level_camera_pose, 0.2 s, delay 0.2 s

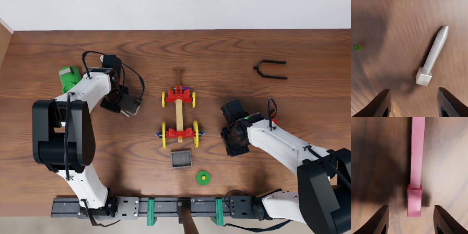R 200 770 161, 0 100 0, 25 0 -97, 37. L -232 755 323, -12 99 9, -35 4 -93, 42. Camera 794, 0 94 34, 100 0 0
R550693290500600500525500403037 L442689331488599509465504407042

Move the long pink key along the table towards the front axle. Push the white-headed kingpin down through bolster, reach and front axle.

R550695290500600499525499403036 L441694329488599504465499407041
